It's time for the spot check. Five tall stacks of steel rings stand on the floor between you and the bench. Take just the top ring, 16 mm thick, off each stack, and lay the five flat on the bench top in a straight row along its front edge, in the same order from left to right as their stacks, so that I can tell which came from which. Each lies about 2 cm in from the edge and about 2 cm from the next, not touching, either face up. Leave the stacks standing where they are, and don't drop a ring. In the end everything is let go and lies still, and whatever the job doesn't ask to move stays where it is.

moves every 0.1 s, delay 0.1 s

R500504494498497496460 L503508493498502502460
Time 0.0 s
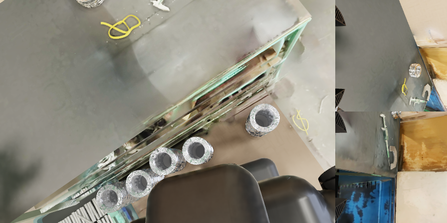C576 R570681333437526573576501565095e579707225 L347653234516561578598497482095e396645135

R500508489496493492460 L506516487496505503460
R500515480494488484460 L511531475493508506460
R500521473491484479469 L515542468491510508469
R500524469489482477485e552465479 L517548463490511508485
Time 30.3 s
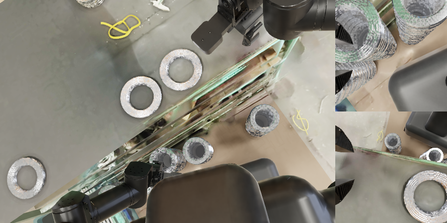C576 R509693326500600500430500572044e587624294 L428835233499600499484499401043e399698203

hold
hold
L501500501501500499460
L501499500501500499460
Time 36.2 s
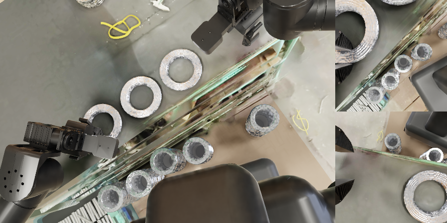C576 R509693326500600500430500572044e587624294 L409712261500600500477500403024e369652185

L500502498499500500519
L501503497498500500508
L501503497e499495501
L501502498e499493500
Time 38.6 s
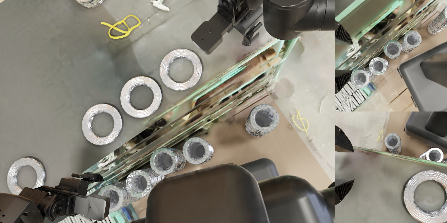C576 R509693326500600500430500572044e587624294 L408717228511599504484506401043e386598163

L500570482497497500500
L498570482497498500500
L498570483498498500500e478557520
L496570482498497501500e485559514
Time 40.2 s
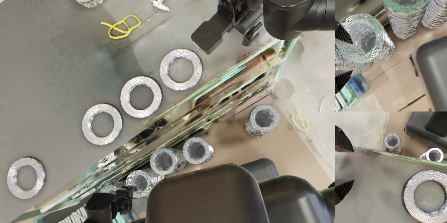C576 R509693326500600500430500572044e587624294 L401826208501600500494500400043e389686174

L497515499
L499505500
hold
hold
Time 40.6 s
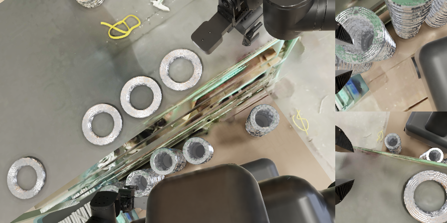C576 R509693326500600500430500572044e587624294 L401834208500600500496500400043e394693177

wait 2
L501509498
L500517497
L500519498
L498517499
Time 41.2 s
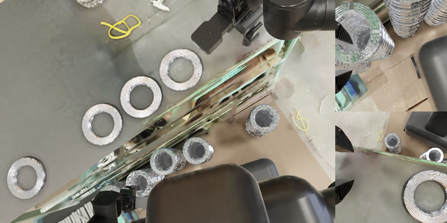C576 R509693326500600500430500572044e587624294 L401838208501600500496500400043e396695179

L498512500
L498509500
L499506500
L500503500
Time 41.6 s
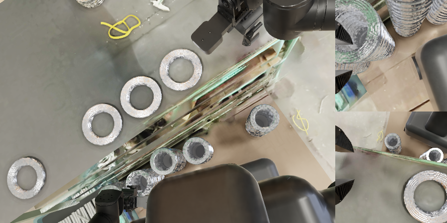C576 R509693326500600500430500572044e587624294 L401843208500600500496500400043e400699182

hold
hold
L501500500500500500460
L501499500500500500460
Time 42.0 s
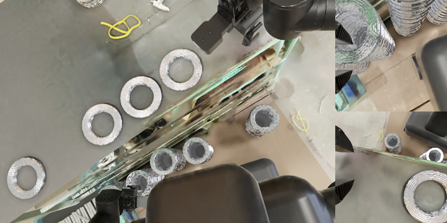C576 R509693326500600500430500572044e587624294 L401843208500600500496500400039e401699182

L500499500500500500466
L500499499500500500478
L499499500500500500478
L499500500500500500478
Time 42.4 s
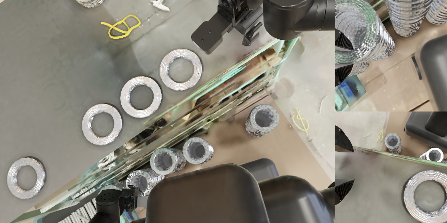C576 R509693326500600500430500572044e587624294 L401843208500600500496500400023e401699182

hold
hold
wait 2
L500487502
L501475501
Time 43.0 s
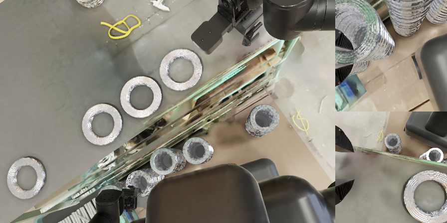C576 R509693326500600500430500572044e587624294 L401843207500600500496500400023e401699182

L502455500
L505441499
L505433498500500499490
L505431497500499499490
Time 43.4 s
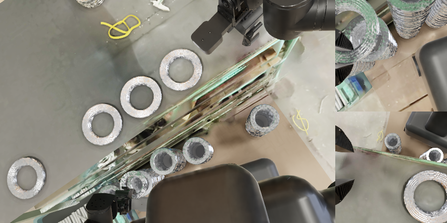C576 R509693326500600500430500572044e587624294 L400827208499600500496500400023e389687174

L504430493500499499490
L503431493500499498490e473439495
L502431492499498498490e475435506
L500431493
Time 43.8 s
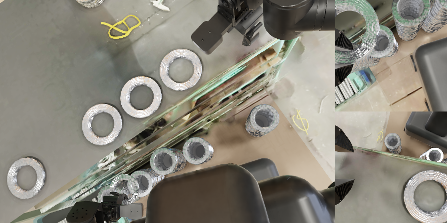C576 R509693326500600500430500572044e587624294 L400799206500600499499499400023e376663170

L500431493500499500490
L501431492
L501431491499499499490
L499431492e514413541
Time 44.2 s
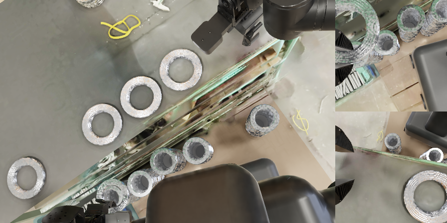C576 R509693326500600500430500572044e587624294 L399768202501600499503499400023e370629183

L497431494500499500490e527412536
L497431492499499500490
L498431491499498499490
L495431494500498500490
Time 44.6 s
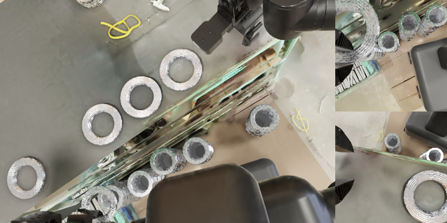C576 R509693326500600500430500572044e587624294 L398740199503600498505498400023e382594195

L494432494499497501490
L493432494500497501490e585445497
L491442504500497501490
L486453513500497502490
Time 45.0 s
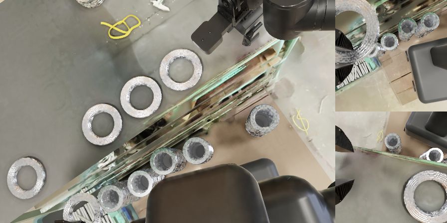C576 R509693326500600500430500572044e587624294 L398715197504600497507497400023e409570196

L483473535501498502490e522493488
L482489550501498502490e496501489
L482501564503499502490
L482506567
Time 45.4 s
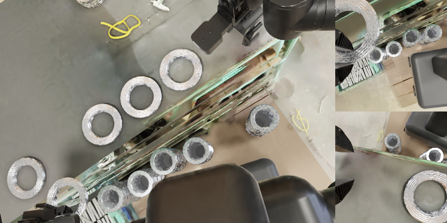C576 R509693326500600500430500572044e587624294 L392703212503600498513498401023e418566194

L483508562501500502490e467514514
L484508558e467516510
L489505545501499501490
L491503533
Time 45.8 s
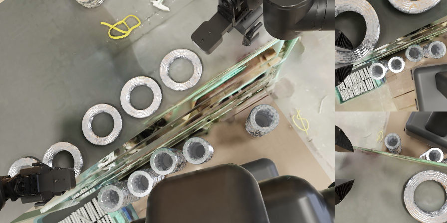C576 R509693326500600500430500572044e587624294 L387706233501600499514499401023e408570199

L495502514
L497501505e495503498
L498500500e496501495
L498499502
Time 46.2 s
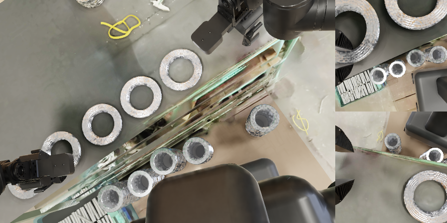C576 R509693326500600500430500572044e587624294 L385707241500600499515499401023e405573202

L498499502
L498499501
hold
hold
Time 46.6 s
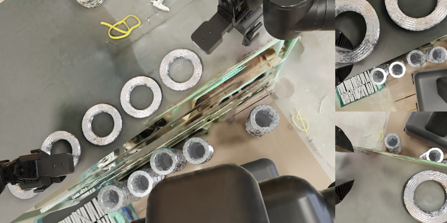C576 R509693326500600500430500572044e587624294 L384707242500600499515499401023e404573202

L499505500
L498511500
L499513500
L500511500
L500507500
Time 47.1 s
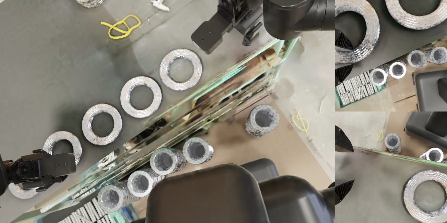C576 R509693326500600500430500572044e587624294 L384710242500600499515499401023e402574204

L500505500
L500504500
L500503500
L501502500501500500522
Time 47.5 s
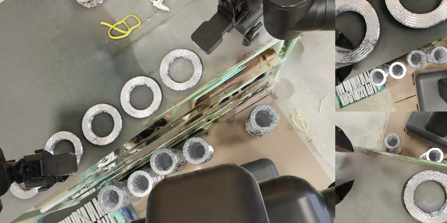C576 R509693326500600500430500572044e587624294 L384712242500600499515499401023e401575205

L501501500501500500522
L501501499500500500520
L501501497499500500509
L501501497
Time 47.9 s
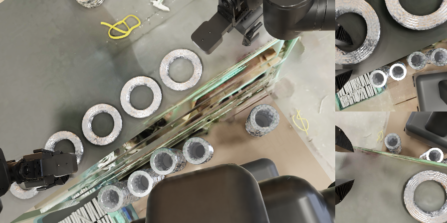C576 R509693326500600500430500572044e587624294 L384712242499600501515501401042e401575205

L501501498
L501501498
hold
hold
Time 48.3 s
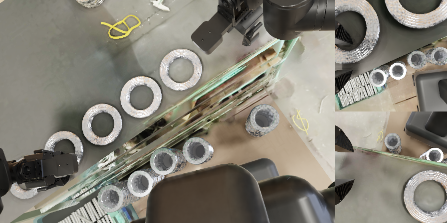C576 R509693326500600500430500572044e587624294 L384712242500600500515500401044e401575204

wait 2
L500489500
L500478500
L494464502
L489457502
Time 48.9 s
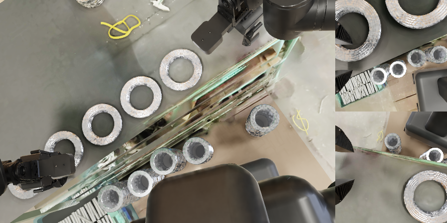C576 R509693326500600500430500572044e587624294 L384707241500600499514499401044e404573201

L486463504e509494469
L487474504e501499474
L493487504
L497495503
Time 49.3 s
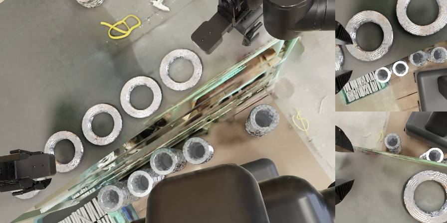C576 R509693326500600500430500572044e587624294 L380694241499600499515499401044e408570192

hold
hold
hold
hold
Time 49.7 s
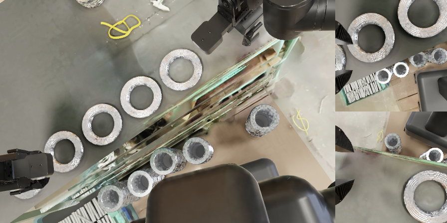C576 R509693326500600500430500572044e587624294 L379694242499600500515500401044e408570192

hold
hold
hold
hold
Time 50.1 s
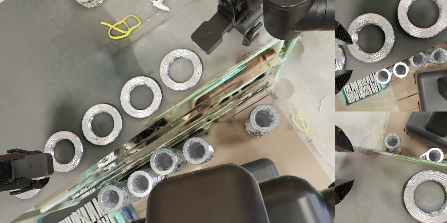C576 R509693326500600500430500572044e587624294 L379694242500600500515500401044e408570191

hold
hold
hold
hold
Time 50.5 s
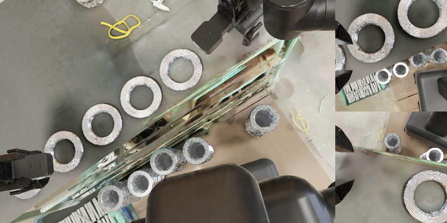C576 R509693326500600500430500572044e587624294 L379694242500600500515500401044e408570191

done
